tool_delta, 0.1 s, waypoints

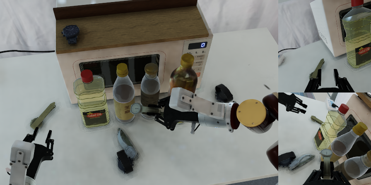R 35 674 445, -83 43 35, 18 -40 90, 15. L -268 732 405, 8 15 98, 97 23 -12, 30. Camera 833, 0 80 60, 100 0 0

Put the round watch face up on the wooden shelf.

R525527478500494510485 L485492516495496508499
